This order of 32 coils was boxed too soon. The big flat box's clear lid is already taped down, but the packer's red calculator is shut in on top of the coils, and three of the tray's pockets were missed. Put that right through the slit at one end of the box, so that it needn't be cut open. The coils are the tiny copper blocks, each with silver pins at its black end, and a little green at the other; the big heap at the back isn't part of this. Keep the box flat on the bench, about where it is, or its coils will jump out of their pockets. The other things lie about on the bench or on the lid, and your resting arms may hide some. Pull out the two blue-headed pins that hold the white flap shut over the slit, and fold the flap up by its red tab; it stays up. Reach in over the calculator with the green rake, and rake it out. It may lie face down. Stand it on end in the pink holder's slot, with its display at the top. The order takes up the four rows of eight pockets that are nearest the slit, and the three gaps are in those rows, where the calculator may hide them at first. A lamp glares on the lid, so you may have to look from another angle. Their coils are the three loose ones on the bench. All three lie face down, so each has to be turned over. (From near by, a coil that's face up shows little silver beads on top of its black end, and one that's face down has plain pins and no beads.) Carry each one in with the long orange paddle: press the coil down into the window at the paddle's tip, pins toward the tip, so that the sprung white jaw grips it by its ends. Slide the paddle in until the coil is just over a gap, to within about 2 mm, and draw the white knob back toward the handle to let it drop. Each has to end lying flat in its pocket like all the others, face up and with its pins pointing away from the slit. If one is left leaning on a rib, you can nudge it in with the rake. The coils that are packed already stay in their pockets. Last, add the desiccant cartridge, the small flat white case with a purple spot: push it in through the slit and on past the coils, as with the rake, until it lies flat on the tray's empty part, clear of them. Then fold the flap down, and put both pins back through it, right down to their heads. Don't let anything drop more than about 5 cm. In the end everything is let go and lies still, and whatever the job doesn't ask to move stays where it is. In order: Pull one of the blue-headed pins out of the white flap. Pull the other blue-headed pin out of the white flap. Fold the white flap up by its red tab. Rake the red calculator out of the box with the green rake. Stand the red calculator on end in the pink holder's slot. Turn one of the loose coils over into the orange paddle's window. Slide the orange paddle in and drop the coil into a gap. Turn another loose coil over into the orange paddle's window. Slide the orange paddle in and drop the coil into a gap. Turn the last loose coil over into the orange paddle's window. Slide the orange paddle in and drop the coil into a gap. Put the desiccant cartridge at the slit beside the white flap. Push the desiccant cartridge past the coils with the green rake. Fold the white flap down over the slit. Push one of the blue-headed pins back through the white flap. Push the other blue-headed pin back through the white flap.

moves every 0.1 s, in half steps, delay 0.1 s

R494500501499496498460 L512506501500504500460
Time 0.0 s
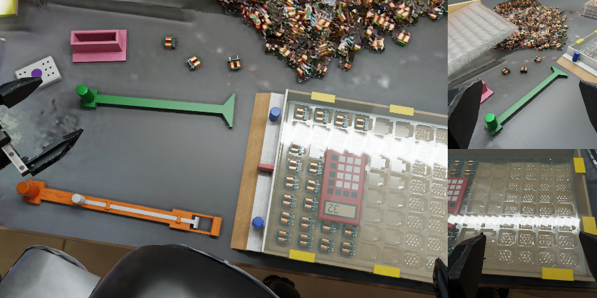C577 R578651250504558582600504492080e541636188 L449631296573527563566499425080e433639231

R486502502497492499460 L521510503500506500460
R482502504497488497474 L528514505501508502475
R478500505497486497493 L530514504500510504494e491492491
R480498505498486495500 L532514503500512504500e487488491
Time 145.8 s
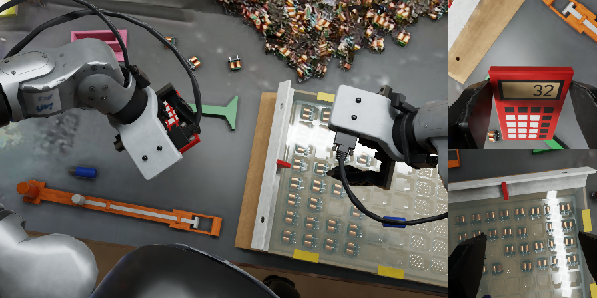C577 R534643287452587512527501596079e563593236 L483649288542588479419527448062e426591274

L499476512486484484490
L499474512486482484490
L497472512485480482490
L496476511486482484490
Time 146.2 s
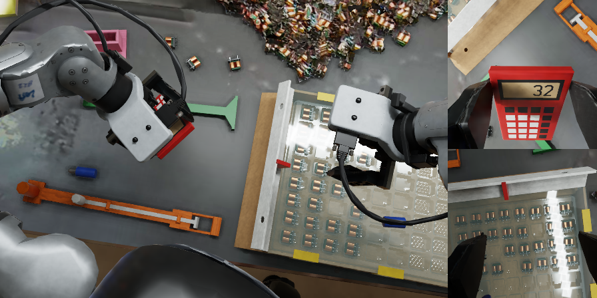C577 R534643287452587512527501596079e563593236 L481646290552582477429527435062e424591272

L499476512486484484490
L499476512486482484490
L498476514486482484490
L497476512488484483490
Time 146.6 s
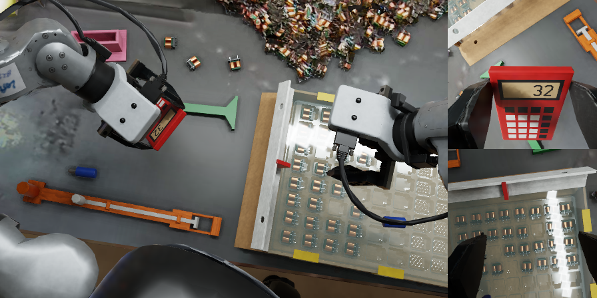C577 R534643287452587512527501596079e563593236 L479643293561576477440525424062e423590270

L499476512489486485490
L499478512489486485490
L499480512490486487490
L499480512492488488490
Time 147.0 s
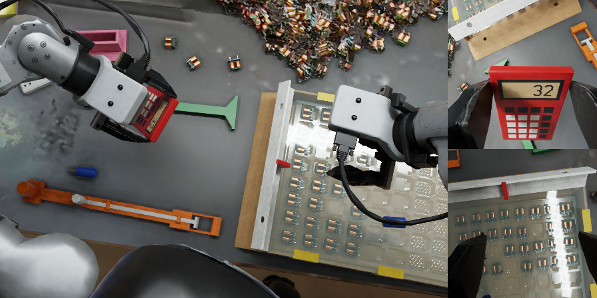C577 R534643287452587512527501596079e563593236 L478642295568570478451521416062e423590270

L500480509492490488490
L500482509495490489490
L500482509495492489490
L501482506495492489490
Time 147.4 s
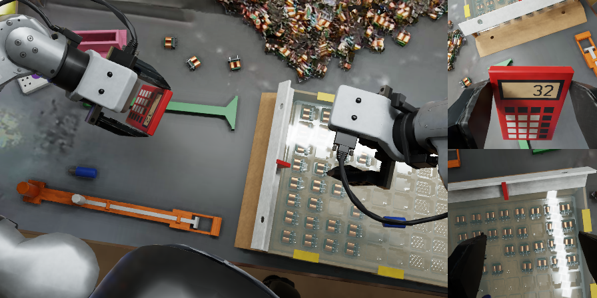C577 R534643287452587512527501596079e563593236 L477640297573566480459518411062e423590269

L501484508495492489490
L503486503497496493490
L502486505499496492490
L502484505497496493490
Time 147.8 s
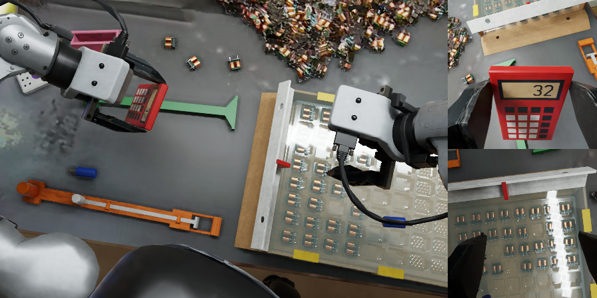C577 R534643287452587512527501596079e563593236 L476639298576562481465516408062e423590269

L501484508496492491490
L501484508496492491490
L500484509496492491490
L500484509496492491490
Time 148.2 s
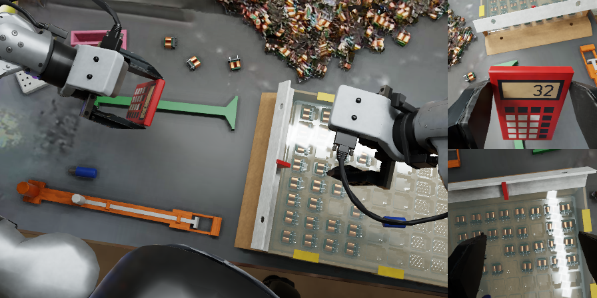C577 R534643287452587512527501596079e563593236 L475639299579559483470513405062e422590269

L499484507496492491490
L502486504499496494490
L503488501
L504488500
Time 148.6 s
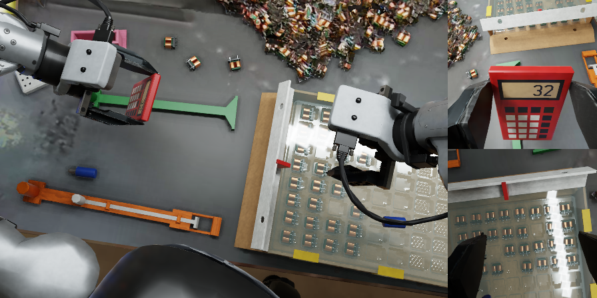C577 R534643287452587512527501596079e563593236 L474638300581557485475510404062e422590269

L506488499
L506488499
L506488499
L506488499503504497490
L506488499503504497490
L507488501503502497490
L507488501505502496490
L507488501505502496490
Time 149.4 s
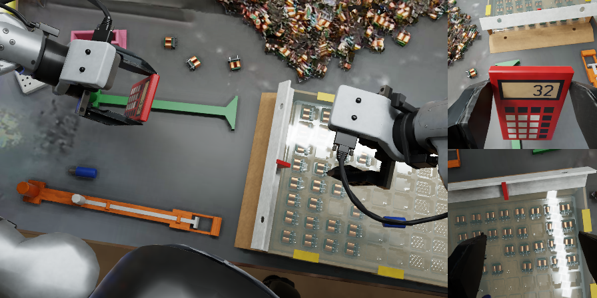C577 R534643287452587512527501596079e563593236 L474638300581557485475510404062e422590268

L509488500504504494490
L508488499503504497490
L506488499
L506490499
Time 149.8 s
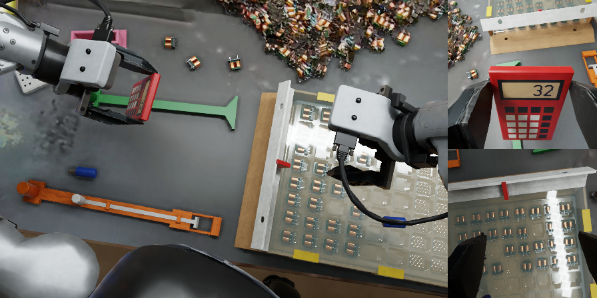C577 R534643287452587512527501596079e563593236 L474638300581557485475510404062e422590269

L506488499505502496490
L501482508498492490490
L495478518490480483490
L495478518491480484490
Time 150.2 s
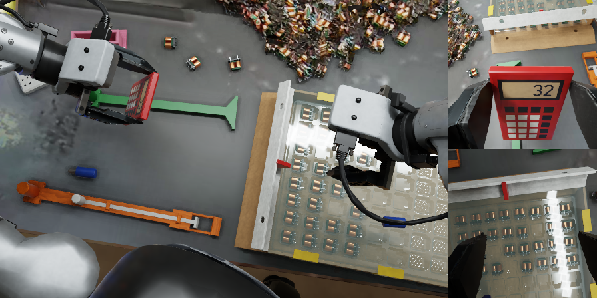C577 R534643287452587512527501596079e563593236 L474638301582555487479508403062e422590268

L492478521493478485490
L491478524495474485490
L490482522495476485490
L489480525498472486490
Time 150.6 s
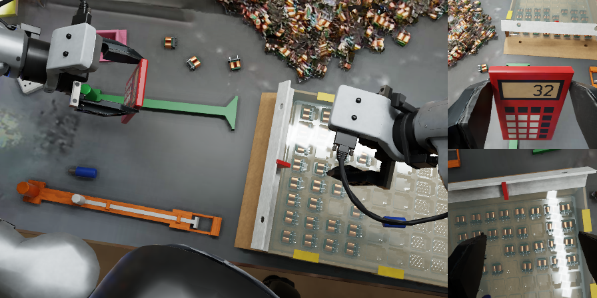C577 R534643287452587512527501596079e563593236 L472636304587549496494502400062e422589267

L490478526500470487490
L492480521501474488490
L494484520504474489490
L491482524507468490490
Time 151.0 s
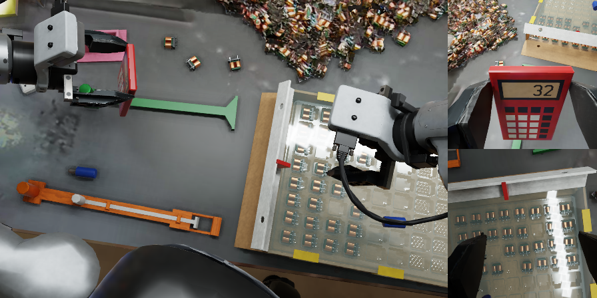C577 R534643287452587512527501596079e563593236 L469635308589544512513501401062e421588265

L493482519507476490490
L495484518507474490490
L493484523508470490490
L495486518507476492490
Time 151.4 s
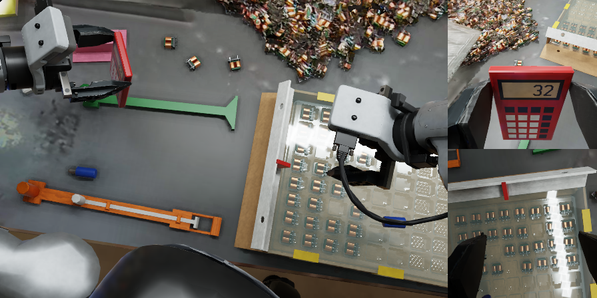C577 R534643287452587512527501596079e563593236 L466634312586541529531502405062e420587263

L493486519507474492490
L488486523507468492490
L493484519507474492490
L493486519507474492490
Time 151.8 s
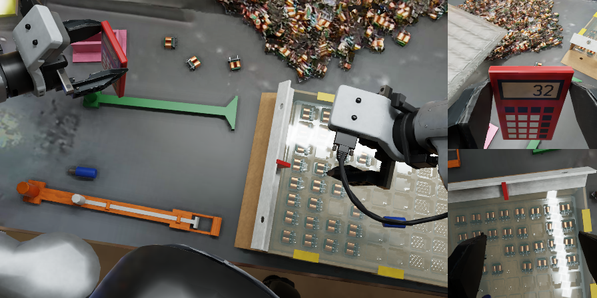C577 R534643287452587512527501596079e563593236 L463633316580538546549504413062e420585261

L490486522509468491490
L493488519507474492490
L491488519507474492490
L488486523509470491490
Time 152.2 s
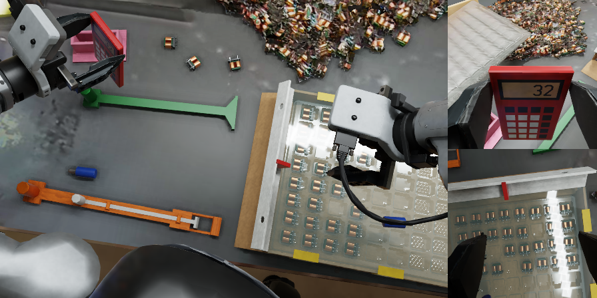C577 R534643287452587512527501596079e563593236 L461633320571534561564505423062e420585260

L492488517507476492490e506494508
R489500505503502507500 L497488512507480492490e506496508
R479500512507506515500 L503482516509484491490
R467498515507508521500 L507470521513482490490
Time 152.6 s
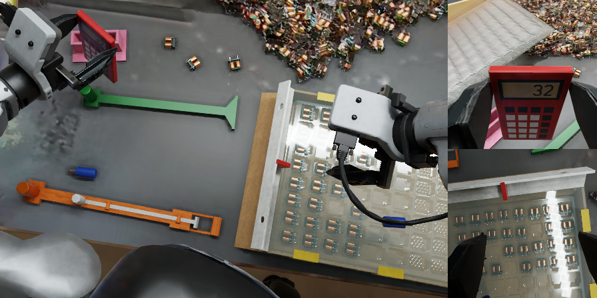C577 R534643288452586514529501596079e563594236 L457634323560533573576505435062e420585261

R463496515507506521500 L501482517509482491490
R472494511507504515500 L505484511508488494490
R474496510507504515500 L503486512508488494490
R470496511507504516500 L501488511506486495490
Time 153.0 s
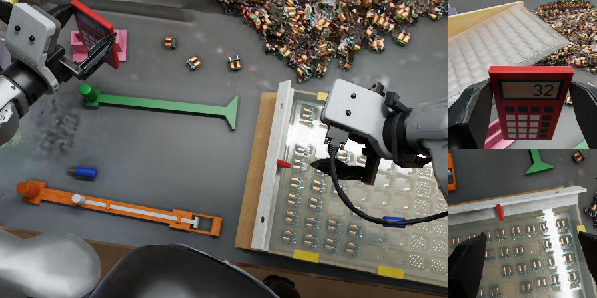C577 R529643290444581520533499595079e563596236 L456633326552528581583505445062e420586262

R465496514509506520500 L501488513507484492490
R461494516509506520500 L500486513507482492490
R472494511507504515500 L504486509506490495490
R474494510507504515500 L504486509506490495490
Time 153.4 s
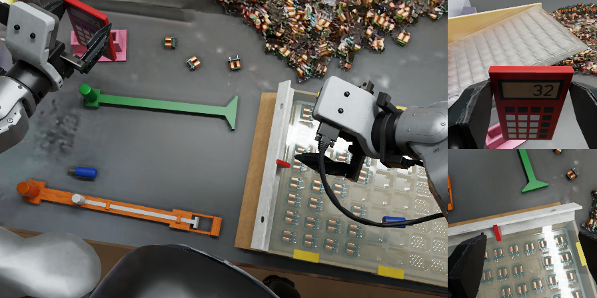C577 R524643292438574526536498593079e563599236 L453633328542526587589505455062e421587264

R469494510507504516500 L503486512508488494490
R462494513507504521500 L502486514510484493490
R460492514510506522500 L502486514510482493490
R474492510507504515500 L506486508508490494490
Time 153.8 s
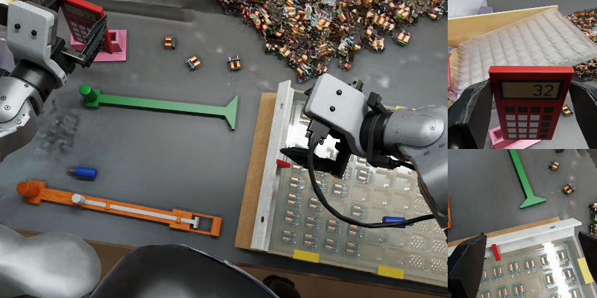C577 R520642295433567531540498592079e563602236 L451634331532524592594505466062e421588265

R476492511507504515500 L506484508508490494490
R468492512508504518500 L505484511508488494490
R465492514510506522500 L504488514508484494490
R465492516509508520500 L502486514510484493490
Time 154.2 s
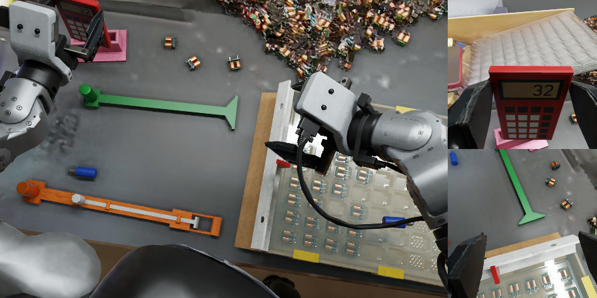C577 R515642297428560536543498590079e562605236 L450635333522523595597504476062e421590267

R474490510507504515500 L507482510510490493490
R474492510507504515500e491528500 L508480512510490493490
R470492511508504518500e491532500 L504482514510488493490
R466492513511506519500 L505484515510486493490
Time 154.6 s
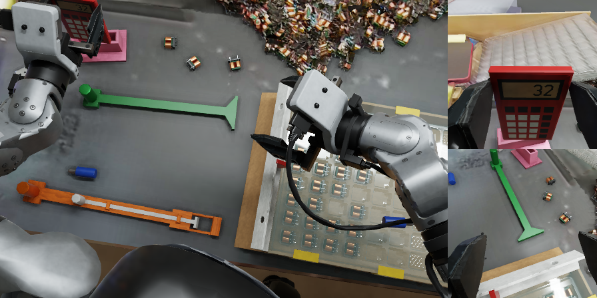C577 R511642299424552540547499588079e561609236 L449636334513521597599502487062e422592269

R470490516510506517500 L501484517510484493490
R478492510508504512500 L506482513510490493490
R478494510508504512500 L507484510509494496490
R480494509508504512500 L508486507509496496490
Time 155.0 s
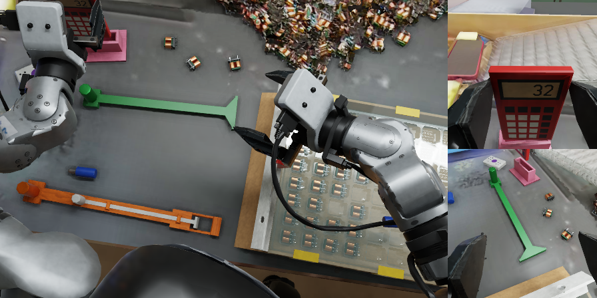C577 R506641301422543545550499587079e559613237 L447636336503520598600501497062e423595271

R476494511507504515500 L510490508509498496490
R478494510507504515500 L510490508509500496490
R480496509506504513500 L507490506507500497490
R481494506507504510500 L509490505507500497490
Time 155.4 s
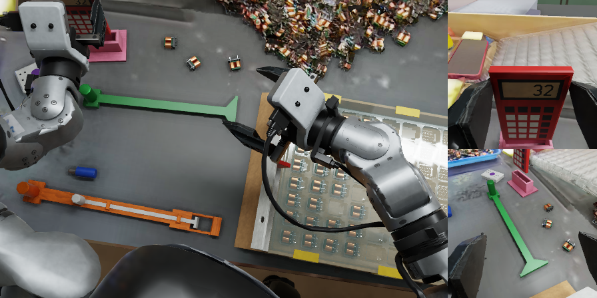C577 R502641303420536549552500585079e557616237 L447637337499518598600501501062e424597273

R485494505506504508500 L511490504506500495490
R485496505506502508500 L511492504506502495490
R482496504506500508500 L510492502505504498490
R485496505504502509500 L510492502505504498490
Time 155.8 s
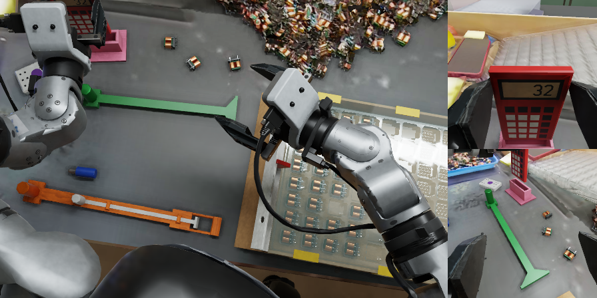C577 R500640304420531552554500584079e556618237 L446638337497518598600500503062e425598274

R486496504503502507500 L512494501505504498490
R486496502503502507500 L512494501505504498490
R486496502503502507500 L512494501505504498490
R486496502504502509500 L512492501505504498490
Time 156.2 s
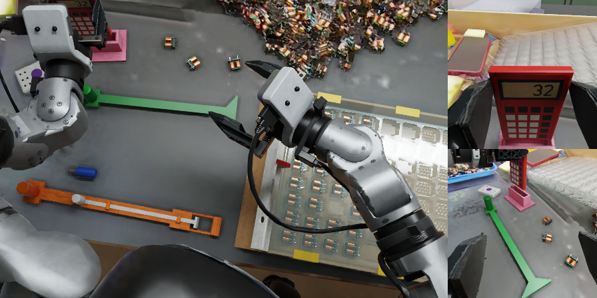C577 R498640305420527554556501583079e554620238 L446640337497518598600500503062e425599274

R486496502506500508500 L512494501505506498490
R486496502505500506500 L512492501505506498490
R486496502505500506500 L512494501505506496490
R483496501503502507500 L512494501505504496490
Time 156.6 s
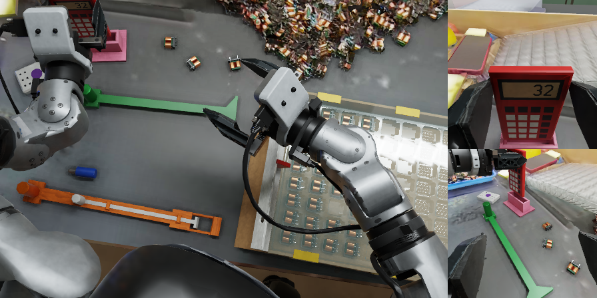C577 R497640306420523555557501582079e553622238 L446641337496518598600501504062e425600275

R485498500503502507500 L512494501505504496490
R488498499502500505500 L510492502505504498490
R490496498 L510490502505504498490
R492496497 L512488501505504498490
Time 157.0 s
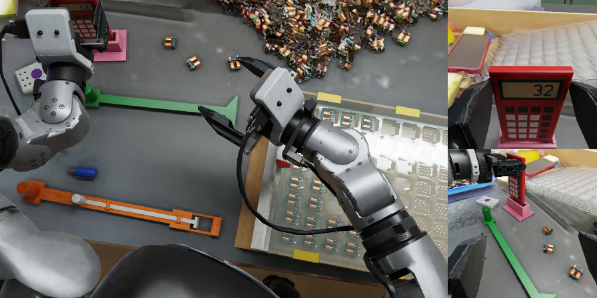C577 R495640307420520557558502581079e552623238 L446642337497517598600500503062e426601275

R492496497 L512486501505506496490
R492498497 L512486501505506496490
R494498496 L511488499503504497490
R491496495 L509488500
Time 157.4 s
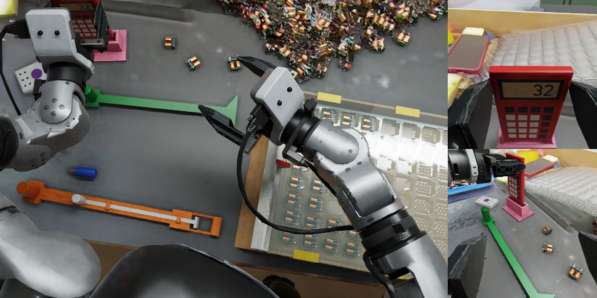C577 R495640307420520557558502581079e551623238 L447642337497517598600500503062e426601275

R491496495 L509488500
R491496495 L507486501505504498490
R491496495 L508486503505504498490
R491496495 L510486502505504498490
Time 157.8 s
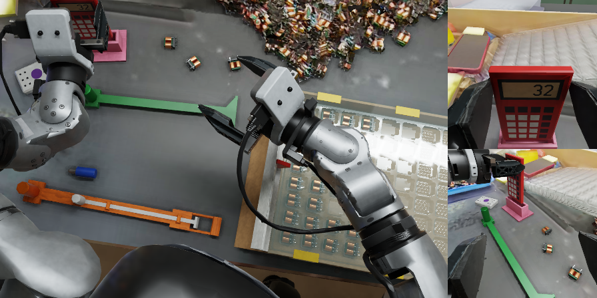C577 R495640307420520557558502581079e551623238 L446642337497517598600501503062e426601275

R491496495 L509486500505504496490
R493496494 L512486501505504496490
R491496495 L510490498510502498490
R493496494 L507492497514500498490
R493498494 L509490496517502499490
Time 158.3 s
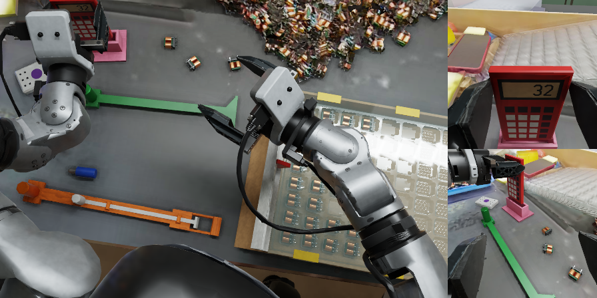C577 R495640307420520557558502581079e551623238 L446642337496516599600500504062e426602275

R493498494 L508486499514502498490
R494498496 L509484500509504496490
R494498496 L512486501505504498490
R494498496 L510488502504504498490
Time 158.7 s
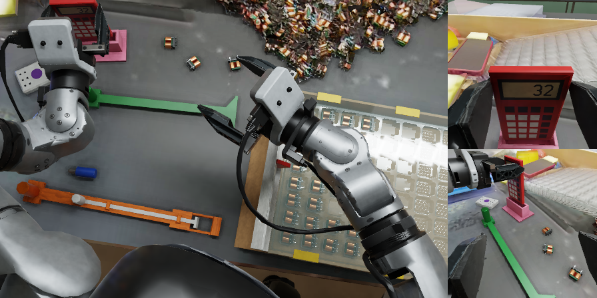C577 R495640307420520557558502581079e551623238 L446642337495511599600500505062e427604276

R494498496 L510488502504504498490
R494498496 L512488501505506496490
R494498496 L512486501505504496490
R494498496 L509486500505504496490
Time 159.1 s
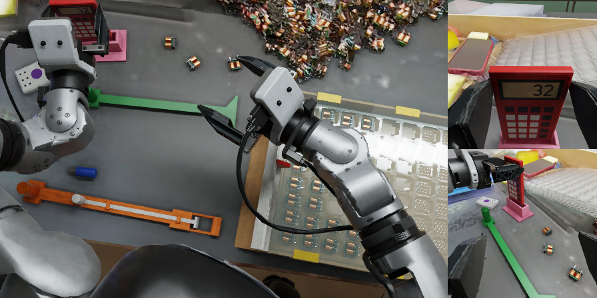C577 R495640307420519557558502581079e551623238 L446643337495511599600501505062e427604276

R494498496 L509488500503504497490
R494498496 L512488501503504497490
R496498495 L509488500504504498490
R497498497 L508488503505504498490
L510488502505504496490
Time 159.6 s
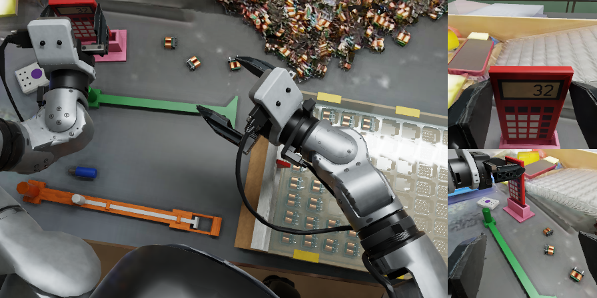C577 R495640307420519557558502582079e551623238 L446643337495511599600501505062e427604276

L512488501505504496490
L511488499503504497490
L511488499503504497490
L513492499503504497490
L513494499505504498490
L513494499505504498490
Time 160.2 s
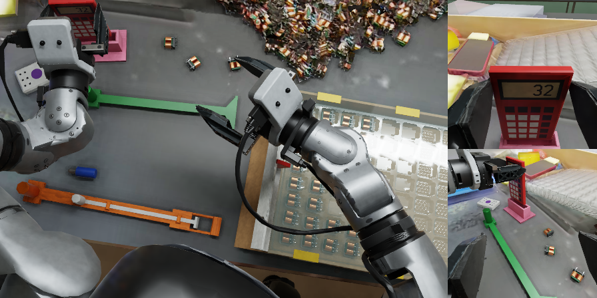C577 R495639307420519556558502582079e551623238 L446643337495511599600501505062e427604276

L513494499505506496490
L509496500503504497490
L511498499503504497490
L509500500
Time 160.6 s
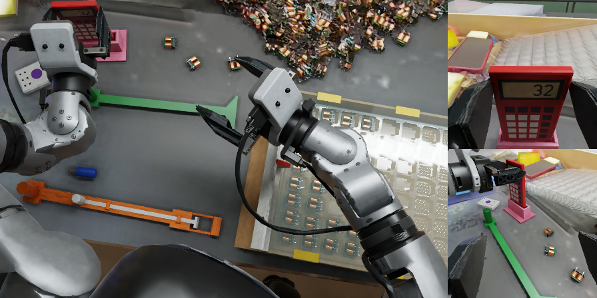C577 R495639307420519556558502582079e551623238 L446644336495511599600500505062e427605276

L507500501504504498490
L507498501504504498490
L509496500
L509492500503504497490
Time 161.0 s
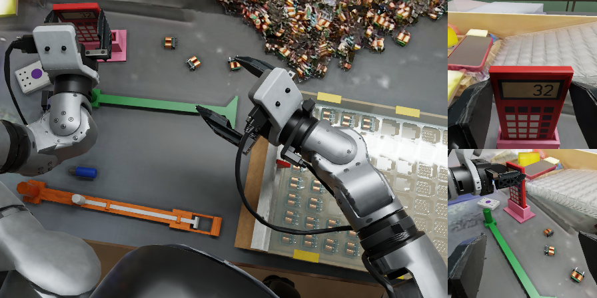C577 R495639307420519556558502582079e551623238 L446645336495511599600501505062e428606277

L509492500503504497490
L509490500503504497490
L509490500503504497490
L509490500503504497490
L507490501
L507490501
L507490501
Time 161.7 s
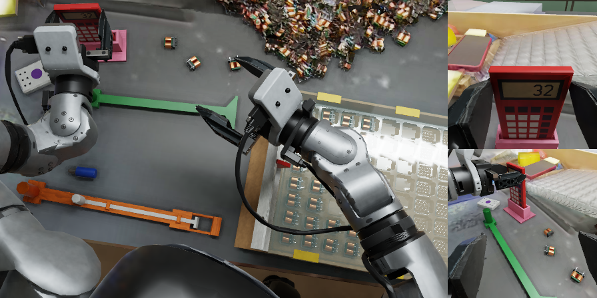C577 R495639307420519556558502582079e551623238 L447645336496511599600501504062e428607277

L506490499
L507490501
L507490501
L506490499
L507496501
L507500501
L505502502
L507502501
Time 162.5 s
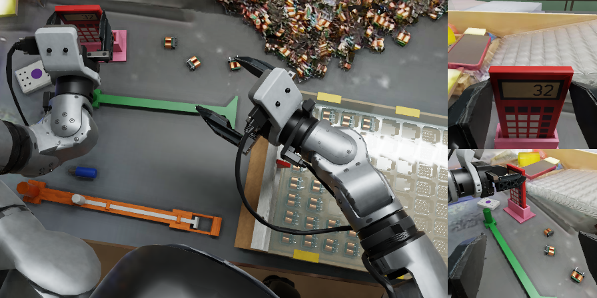C577 R495639307420519556558502582079e551623238 L447646336496511599600501504062e428607277

L505502502
L505500502
L505500502
L507502501
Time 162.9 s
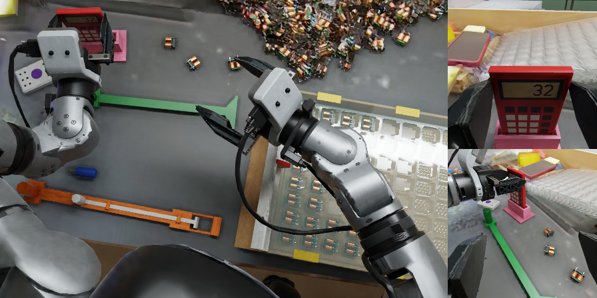C577 R495639307420519556558502582079e551623238 L447648336496511599600501504062e429609277

L507500501
L505500502
L505500502
L505502502
